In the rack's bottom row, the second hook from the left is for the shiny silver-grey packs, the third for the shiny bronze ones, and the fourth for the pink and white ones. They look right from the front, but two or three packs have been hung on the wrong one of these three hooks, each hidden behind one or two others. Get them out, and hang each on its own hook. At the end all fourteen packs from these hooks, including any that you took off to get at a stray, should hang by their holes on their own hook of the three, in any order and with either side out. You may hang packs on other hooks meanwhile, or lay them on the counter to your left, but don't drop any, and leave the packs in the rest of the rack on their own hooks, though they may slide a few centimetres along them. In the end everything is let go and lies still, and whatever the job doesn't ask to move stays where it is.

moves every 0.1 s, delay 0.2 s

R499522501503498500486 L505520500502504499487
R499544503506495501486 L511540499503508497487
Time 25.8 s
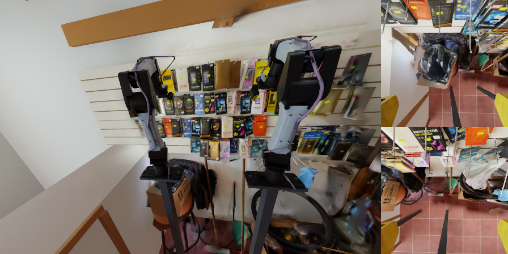C521 R598531409505589546599502485094 L454528435505587550599501487095

R497559505509492501479 L516554499505511496482
R497553513515491501486 L519549504510514494488
R496546522520489500481 L521543511514515494483
R495543525521488500488 L522542514516515493489
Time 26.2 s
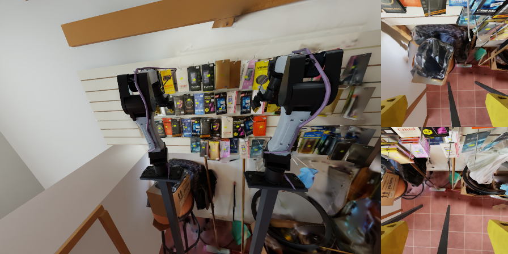C521 R597554405500589545599506490065 L457550431513588546598497479068

R494542526522487500484 L522542515516515493485
R493541527522487500490 L523542515517516493491
R491540527523486500486 L524540516517516492487
R490538528523486501491 L524539517518516492492
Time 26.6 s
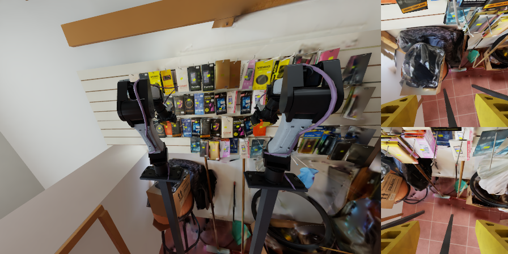C521 R594575407492584553600510500046 L462570431524583550594492468050

R489537529524486501490 L525538518519516491489
R489537530524486501494 L526538518519516491493
R488536530524485501493 L526539519519517491492
R488533530525485501500 L526538520520517491495
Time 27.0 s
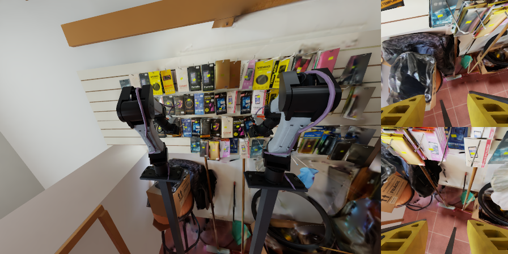C521 R589595410481577561598514513033 L468590431537577552589487456036

R488530532526484501500 L526536521522516491494
R487528532527484501500 L526534522524516490500
R484526534529483501500 L527532526526516489500
R481524535531482501500 L528530530528516489500
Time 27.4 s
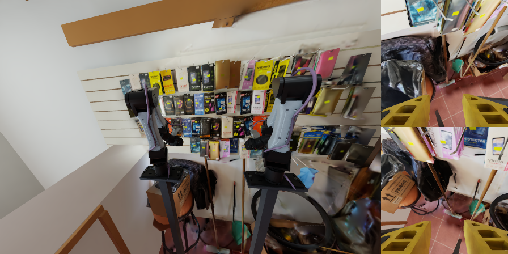C521 R585612412470571564595519524031 L474608430549572550582482446030

R475522535533480502500 L529528535532515488500
R471520537534479502500 L531526538534515487500
R467517539534477503505 L531525542533517487500
R464517536531475504505 L531524542530519487500
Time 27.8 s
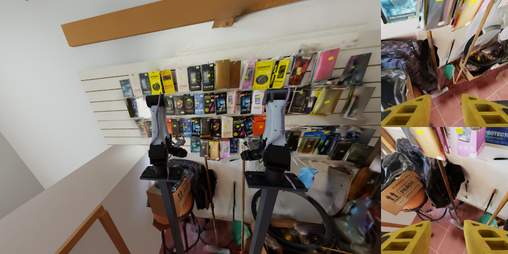C521 R577631416456560567589521539031 L481629431562562549573478435030

R461519530527474505505 L528518534526520488500
R459523522522473506500 L527521522520521489500
R458528515517474506500 L524524507515522489500
R459531512514475507500 L522526497512523489500
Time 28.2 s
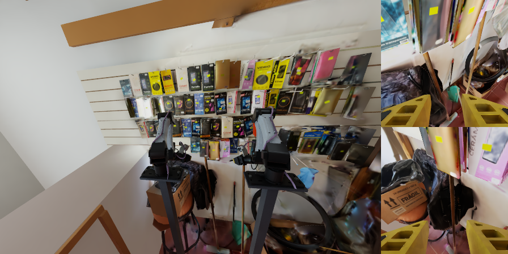C521 R568642428439541568577511563036 L488641445575541552560489421030

R463531512513478507500 L519524493511522489500
R466531511511480507500 L517522492511522489500
R473527522510485508500 L519526499510521488500
R478524534510489508500 L520530506510520488500
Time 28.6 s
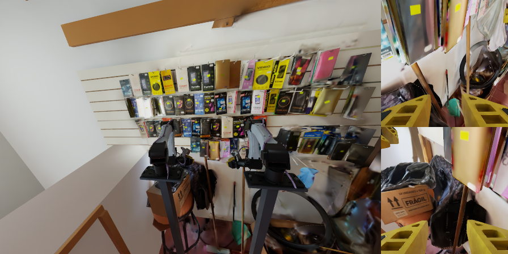C521 R558654436424529559562503578036 L494651447587529540544494410030

R489514548507494509500 L521526521507516490500
R496505555504498509500 L521518532502513493500
R498500541498499508500 L521507545498509495500
R496504525494499506500 L518504553495506497500
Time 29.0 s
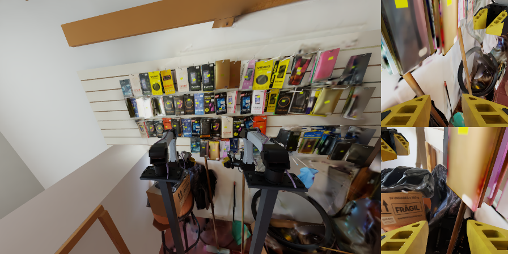C521 R555658456419514557557492582036 L500659459594515529529506404030

R490511505491498504500 L513507537491503498500
R487515498491498503500 L511514518488502499500
R489514494493498502500 L510519499486502499500
R492512494494499502500 L511520493488501499500
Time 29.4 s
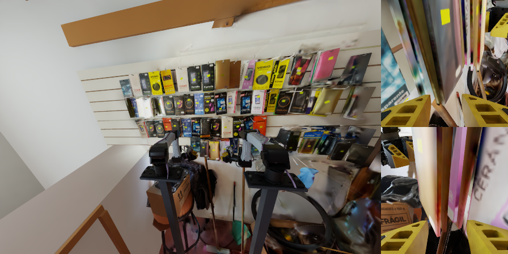C521 R554657462419513557557495582036 L504656475595512527526510404030

R496511494495500502500 L508516493491501499500
R497510494496500502500 L504511495493500500500
R497509494496500501500 L501508497495500500500
R497508495496500501500 L500507498496500500500
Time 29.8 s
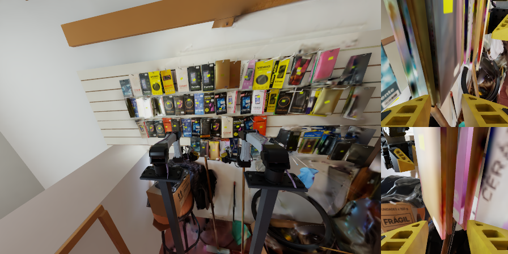C521 R553658462418513556556497583036 L506659473596513525525503403030

R497506496 L500506498496500500500
R497505496 L500506498496500500500
R498504497 L500506498497500500500
R499502499 L501505498
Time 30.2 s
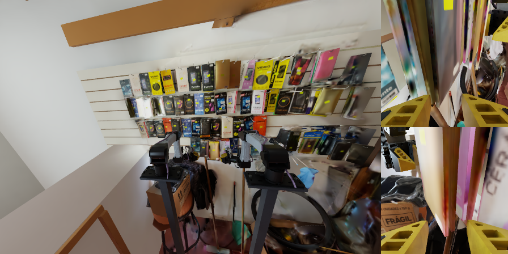C521 R553660461418514556556500583036 L506660473596514525525501403030

L501504498
L500502498
hold
hold
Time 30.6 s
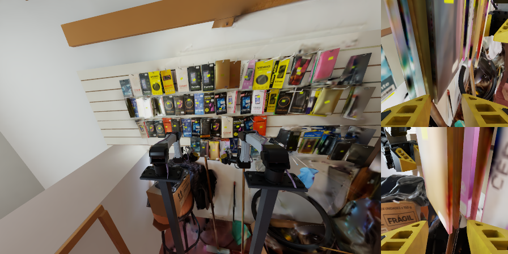C521 R552660460418515555556501583036 L506661473596515525525499403030

hold
L501499501
L502499502
L503499503
L503500504501499500500
L502500503
hold
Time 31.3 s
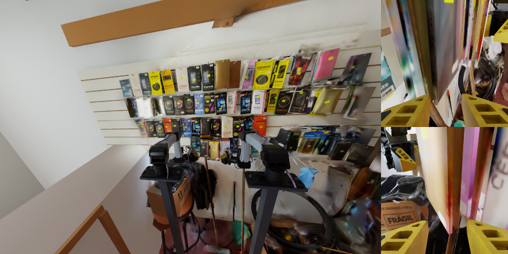C521 R552660460418515555556501583036 L507661474596514525525500403030

hold
hold
hold
R498499501
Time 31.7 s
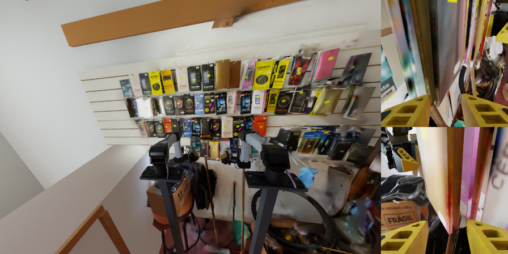C521 R552660460418515555556501583036 L507661474596515526526499403030

R495499501501499500500
R493500503 L503500501
R492500504 L507500502
R492501505 L510501502
R491503504 L511501502
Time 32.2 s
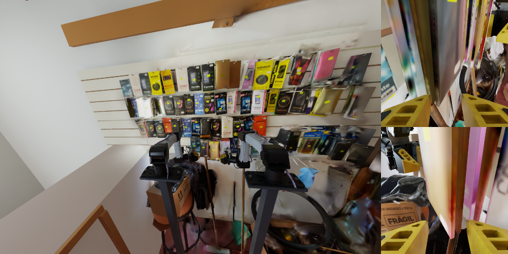C521 R550660461417514555555499584036 L507661474596514526526500403030

R491505503 L510501502
R491505503 L509501503
R494504502 L506500502
R496503501 L504500502
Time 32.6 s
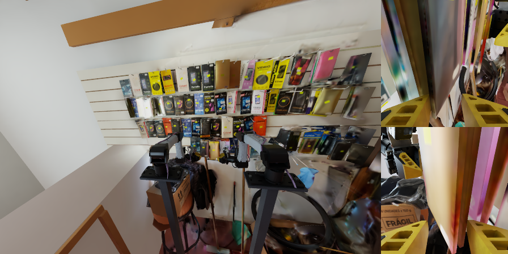C521 R547660462417514554555499584036 L511662474596514525525500403030

R499502496 L502500498500499500495
R499502492 L500500495500499500495
R500502491 L499500495
R499500490501501500489 L499501492499500500490
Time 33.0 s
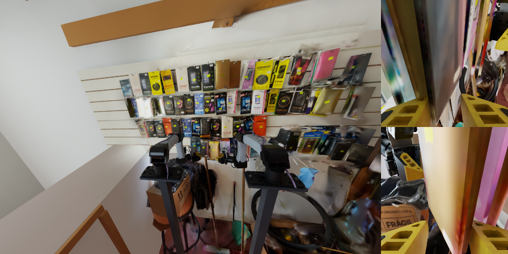C521 R546661461417515554555501583036 L512662474596514526526500403025

R499498491502501500489 L499500493499500500490
R499497491502501500493 L499500493499500500495
R498497497502500500491 L502499496499500500495
R498496504502500500492 L504499501500500500495
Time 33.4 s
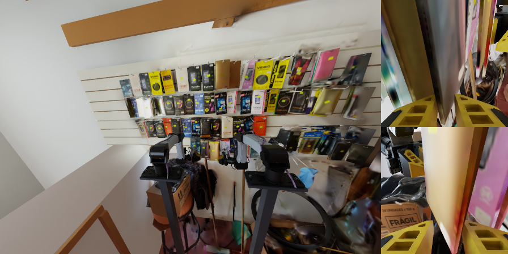C521 R545662459418516555556501583026 L512662472595515526526500404016

R497496508503500501495 L506499503
R498496507502500501491 L504498503
R499498504501500500491 L502499503
hold
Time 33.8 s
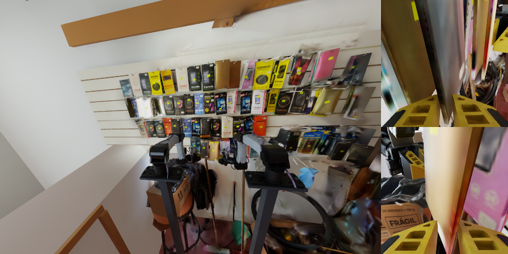C521 R545661461418514555555499583012 L514662472596514526526500403011

hold
hold
hold
hold
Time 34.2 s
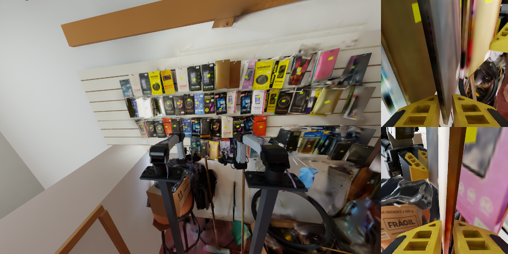C521 R545661461418514555555500583010 L514662473596514526526500403011

hold
R500501499500500500490 L499500501499500500488
R501501499500500500490 L499501500499500500489
R500500499500500500494
R499500498
R499500498
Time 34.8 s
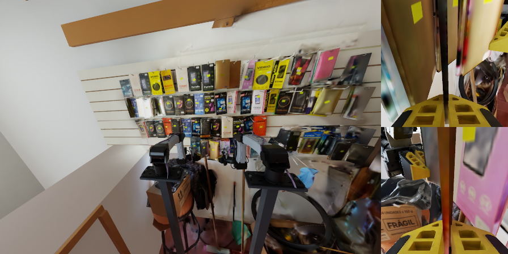C521 R545661461418515556556501583004 L514662473596514526526500403002

R499500498
R499500498
R499500498
R499500498
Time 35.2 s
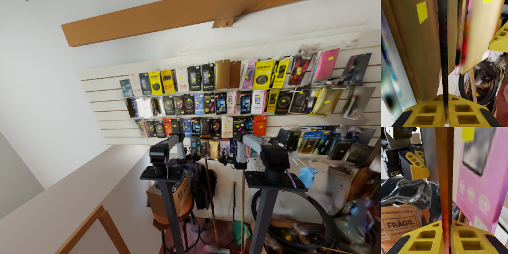C521 R545661461418515556557501582004 L514662473596514526526500403002

R499500498
R499500498
R499500498
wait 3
R497498499502499502496
R494497500503499504496 L501500500
R494495500503499504496
R493494500502499504496
R493492485496498503496 L501498500501500498498
R493491471491497502496 L503496499501500496498
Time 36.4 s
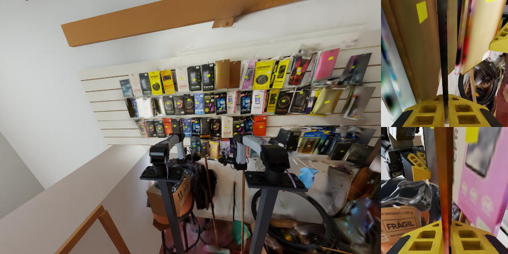C521 R544661460417512555556500583004 L514662473596514526526499403002

R493487467490496502496 L503495498502500495498
R494485472491496501496 L503493497502500495498
R495484479493497501496 L502491492502501497498
R494483480494496501496 L500490489501501498498
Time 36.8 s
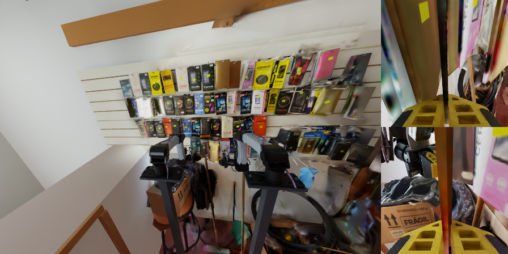C521 R543660450416517552554510583004 L514662472596512526526497404002

R494483478495495501496 L497489476499502500498
R494484476495494501496 L495488465497503502498
R493487477497494501496 L494488458496505503498
R494489484499496500496 L494488458497506503498
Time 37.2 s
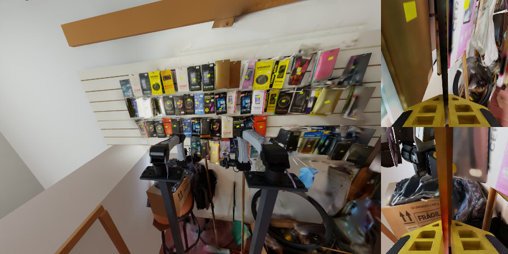C521 R542657441415522548552518584004 L514662466596513525526490404002

R497487499 L494487465499506503498
R499487506504500499496 L494485471500505502498
R511469511505502500496 L493484478501505502498
R521452513506504501496 L493482483501504501498
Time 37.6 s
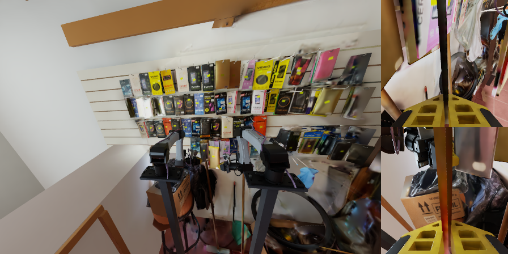C521 R540658430412525541547523585004 L511660452596519520523481405002

R530437515506504502496 L494482483502505501499
R538432519507504502496 L495483482501505501499
R539433517506503501496 L496485481503505500499
R538436510504502501496 L497487480505505500498
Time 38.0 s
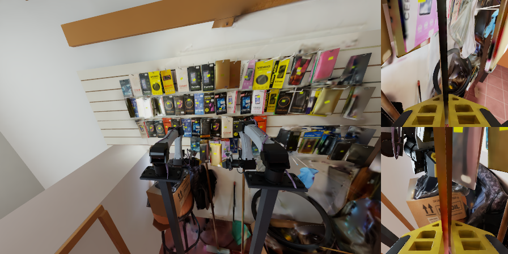C521 R546644430413523543548522585004 L509658447596522518523477406002

R536440505 L498489482506504499498
R535443503 L498489486506503499498
R535444502 L502480494508503498498
R536444502497499501496 L507473498508502498498
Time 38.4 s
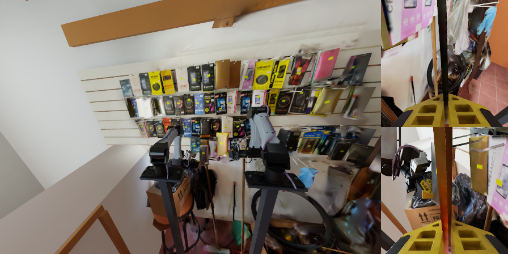C521 R559622432414520546550516585004 L508657439596524515521474406002

R529456504495499502496 L512462499507499500498
R522468506493499503496 L515452502506496503498
R511485504491500503496 L519446507507494504498
R505492502491500503496 L518446512508493504498
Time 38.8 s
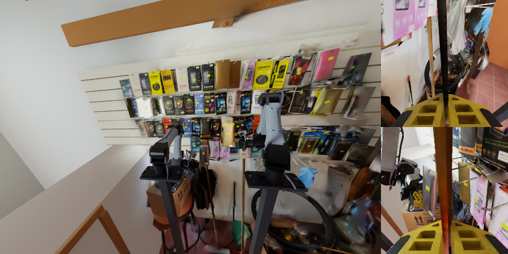C521 R568609435414520547549511586004 L510652435596525515522472406002

R504493502494501503496 L520441514508494501498
R506490506497501502496 L522435512507496499498
R506490508 L526425512508499495498
R506490508 L528420511509500493498
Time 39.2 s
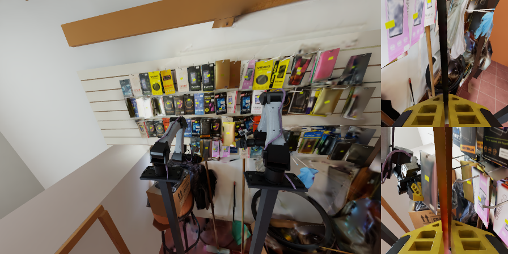C521 R568610433413521544548518586004 L516637435594528518525475407002

R507490508 L527426510507502494498
R506490507 L525433509505503496498
R506490507 L522449518502502498498
R505492505 L518465526
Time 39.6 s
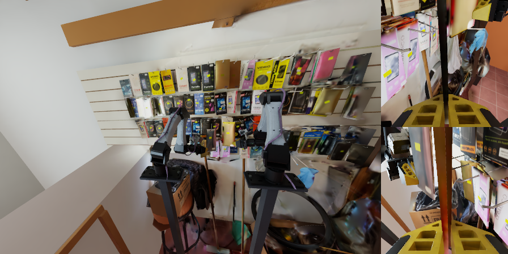C521 R568609434413521544548519586004 L525615437596522516520480404002

R503493503 L513482530
R501496502 L509490529
L505491520
L503491514
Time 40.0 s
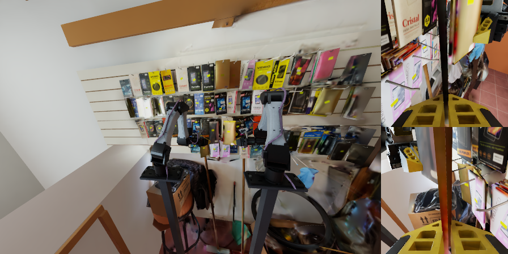C521 R570607436413521545548519585004 L531608446597522514519479404002

L502491507
L501490505503500499498
L501489505504500499498
L501488505505500498498
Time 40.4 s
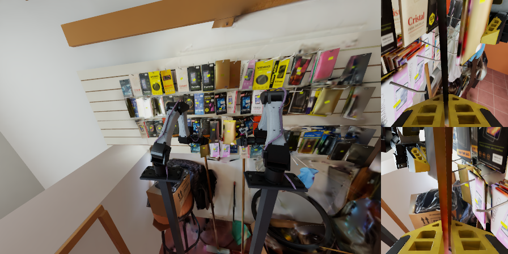C521 R570607436413521545549520585004 L531609447596523513519476405002

L501487505505500498498
L501487505506500498498
L501487505506500498498
L501487505505500498498
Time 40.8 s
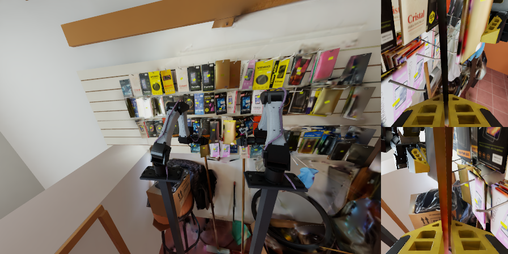C521 R570607436413521545549520585004 L531609447596523513519476405002

L501488505505500498498
L501490504504500499498
L500495502
hold
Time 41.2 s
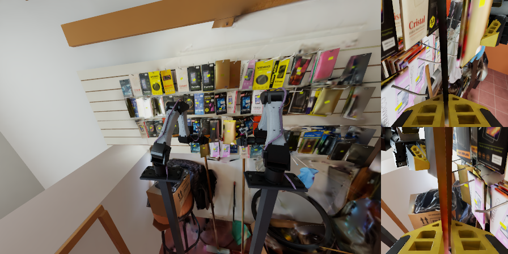C521 R570607436413521545549519585004 L531607448597521514519479404002

hold
L499502500
hold
L500502499
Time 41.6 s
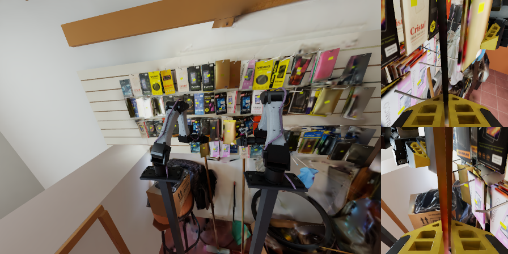C521 R570607436413521545549519585004 L531606448597521514519480404002

hold
L500502499
L500502499
hold
L500502499
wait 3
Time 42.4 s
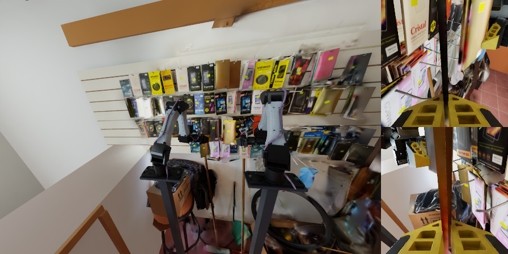C521 R570607436413521545549519585004 L531606448597521514519480404002

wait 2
R502501501 L501501501
R504501502 L502502503
R504501504 L503502506
R504501507 L504502507
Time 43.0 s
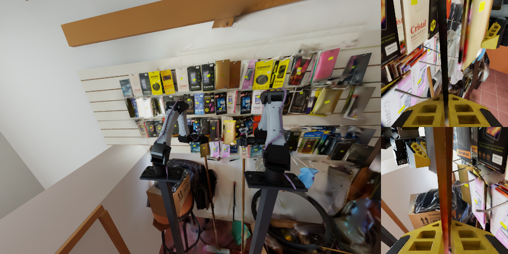C521 R570607435413521545548520585004 L531606449597521514519480404002

R504501510 L503504507
R503502510 L503506506
R503503510 L502508505
R502504506 L501509502
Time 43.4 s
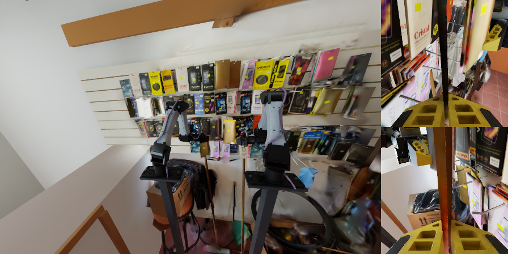C521 R570606438413521545548517586004 L533605451597520515519481404002

R501506504 L500510500
R500507501497501501496 L500511499497499501498
R500507501497501501496 L500511499497499501498
R501507501497501501496 L500511499497499501498
